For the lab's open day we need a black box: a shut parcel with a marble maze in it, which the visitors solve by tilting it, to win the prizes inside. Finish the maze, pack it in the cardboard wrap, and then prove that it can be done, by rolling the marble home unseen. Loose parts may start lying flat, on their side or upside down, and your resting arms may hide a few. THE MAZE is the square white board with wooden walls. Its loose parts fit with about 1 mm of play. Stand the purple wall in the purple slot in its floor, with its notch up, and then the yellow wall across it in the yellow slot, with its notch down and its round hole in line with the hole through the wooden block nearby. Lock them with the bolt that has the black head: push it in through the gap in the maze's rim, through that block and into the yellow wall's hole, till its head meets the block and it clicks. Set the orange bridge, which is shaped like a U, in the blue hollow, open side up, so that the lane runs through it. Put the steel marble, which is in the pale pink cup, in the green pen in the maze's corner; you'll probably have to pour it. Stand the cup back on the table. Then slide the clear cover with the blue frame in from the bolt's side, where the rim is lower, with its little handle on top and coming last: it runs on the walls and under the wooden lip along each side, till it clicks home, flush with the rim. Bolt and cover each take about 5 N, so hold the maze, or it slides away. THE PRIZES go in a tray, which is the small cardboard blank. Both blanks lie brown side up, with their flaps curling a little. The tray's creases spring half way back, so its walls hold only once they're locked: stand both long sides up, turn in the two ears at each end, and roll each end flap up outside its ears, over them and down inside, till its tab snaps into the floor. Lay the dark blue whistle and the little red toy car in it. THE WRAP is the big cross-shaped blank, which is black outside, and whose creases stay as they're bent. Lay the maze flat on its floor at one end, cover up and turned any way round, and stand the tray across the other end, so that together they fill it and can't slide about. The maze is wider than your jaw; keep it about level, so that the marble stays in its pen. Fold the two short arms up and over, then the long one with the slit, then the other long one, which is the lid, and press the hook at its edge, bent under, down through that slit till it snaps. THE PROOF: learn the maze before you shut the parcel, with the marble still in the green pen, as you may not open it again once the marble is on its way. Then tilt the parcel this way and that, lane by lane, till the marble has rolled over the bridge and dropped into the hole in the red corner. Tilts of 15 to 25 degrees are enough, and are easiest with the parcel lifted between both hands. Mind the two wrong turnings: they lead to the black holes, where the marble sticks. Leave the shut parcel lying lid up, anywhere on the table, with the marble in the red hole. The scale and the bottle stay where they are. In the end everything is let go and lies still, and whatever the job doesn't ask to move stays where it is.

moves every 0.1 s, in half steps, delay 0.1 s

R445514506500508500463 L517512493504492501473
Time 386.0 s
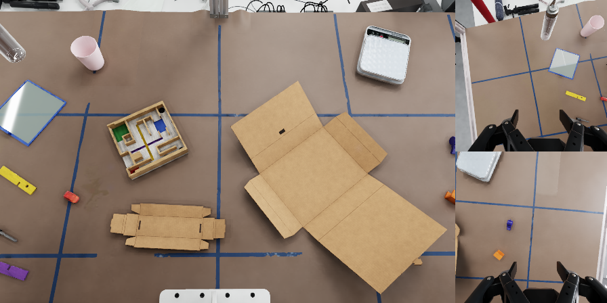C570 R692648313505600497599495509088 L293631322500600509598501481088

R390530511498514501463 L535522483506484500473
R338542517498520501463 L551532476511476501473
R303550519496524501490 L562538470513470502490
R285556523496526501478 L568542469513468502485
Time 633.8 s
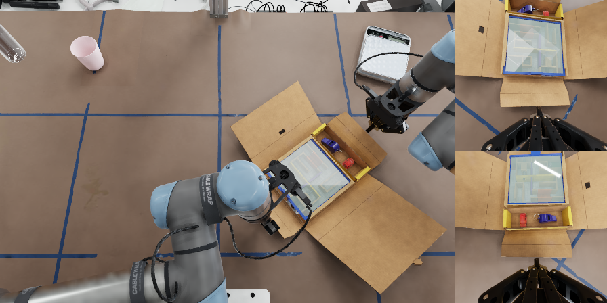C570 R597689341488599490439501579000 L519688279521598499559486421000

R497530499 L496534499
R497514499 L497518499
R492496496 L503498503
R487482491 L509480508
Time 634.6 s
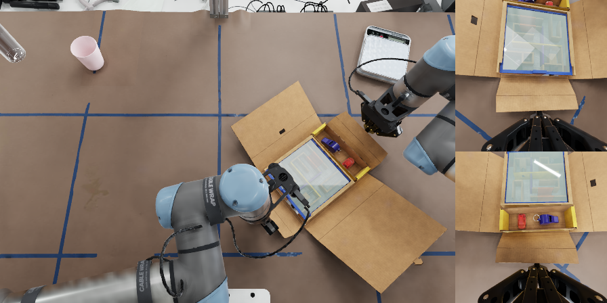C570 R595691339488599490439500579000 L520692280520598499560486421000

R475458479 L530446524
R474458477 L530446524
R471462475 L533448525
R469464474 L534452527
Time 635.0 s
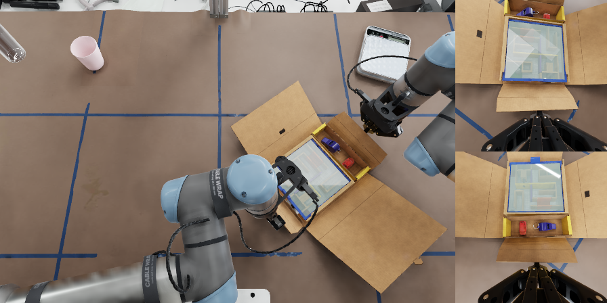C570 R592686337488599490439500579000 L523687282521598499560486421000

R466468471 L536458529
R464472471 L537460531
R463476469 L539466532
R461480468 L542470533
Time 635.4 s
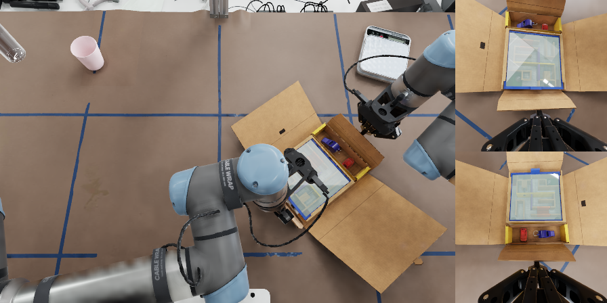C570 R588682334488599490439500579000 L527683285521598499560486421000

R460484466 L542474533
R458490467 L542478535
R458498467 L542486535
R460504466 L542492533
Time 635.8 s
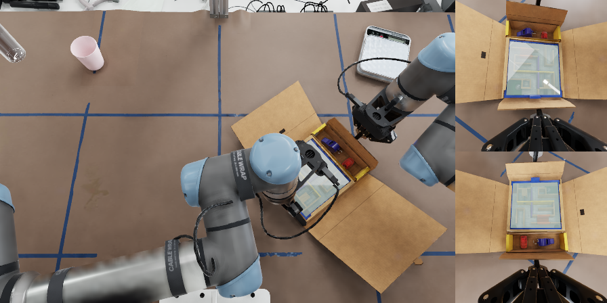C570 R584680331488599490439500579000 L531682288520598499560486421000

R463510469 L539500530
R468514472 L535502527
R472516477 L530504524
R475518480 L528506523
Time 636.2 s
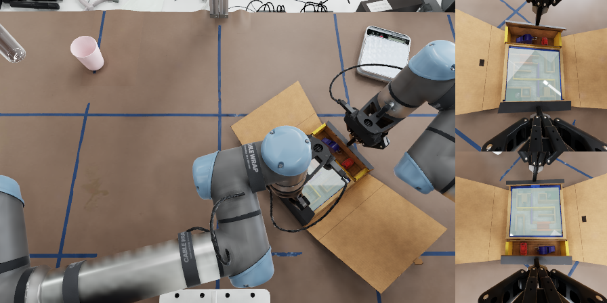C570 R579681327488599490439501579000 L536683292521598499560486421000

R481514485 L520502517
R486510490 L512500513
R492506494 L507496508
R494502495 L504494505
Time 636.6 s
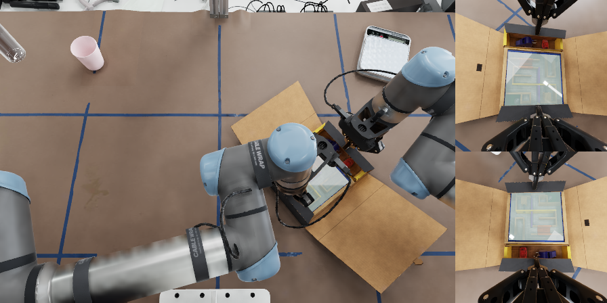C570 R577683325488599490439500579000 L539684294521598499560486421000

L501492504
L501492502
L499492503
L499492503
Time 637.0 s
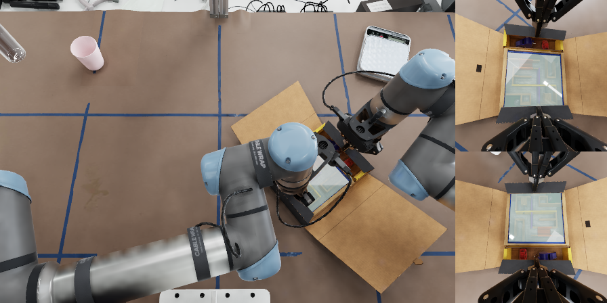C570 R576683325488599490439501579000 L539684294521598499560486421000

L499492503
L499492503
L499492503
L499492503
L499492503
L499492503
L499492503
L499492503
R502462499500504500500 L499454503500502500500
R501422497 L497416505
R508380479493526490500 L485390526505528494500
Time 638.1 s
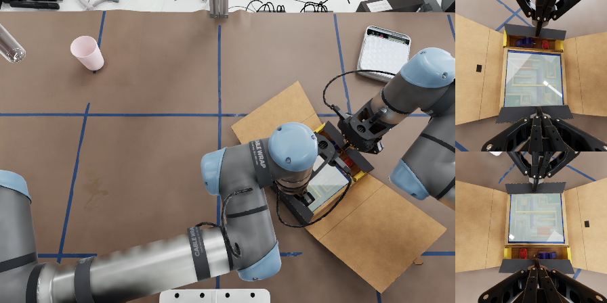C570 R576683325488599490439500579000 L539684294521598499560486421000

R517350459486548481500 L469378547510550491500
R533366417483570472500 L448402577517574486500
R546392379481586464500 L431430601524590482500
R558428344481596458500 L420456619527600479500
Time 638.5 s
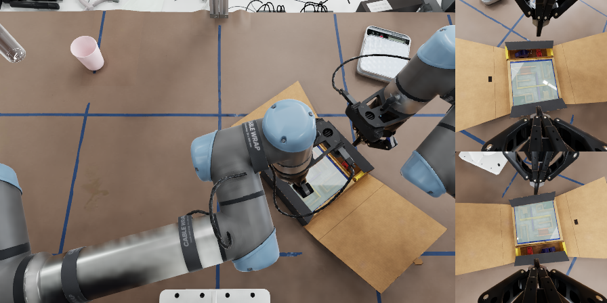C570 R578666320493599488454508588000 L536671299524597498544487411000

R568456320481600453500 L412472630528604477500
R573476304485600450500 L410480635533606477500
R577486294487600450500 L407484638535606477500
R578490292490600447500 L405488640537606476500
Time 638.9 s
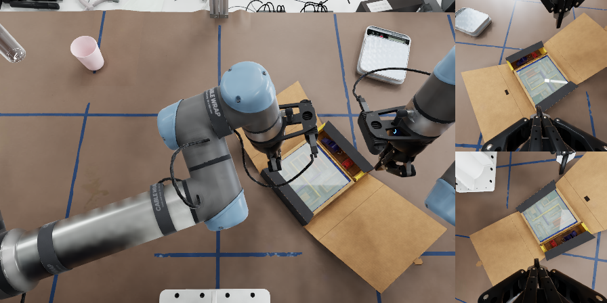C570 R586660300504598480495520598000 L527668314532595497502496400000

R577492290494600445500 L405488640538604476500
R578492292497600442500 L405492638540604475500
R580492291501598441500 L407494638542604474500
R580492291502598439500 L411514630545602476500
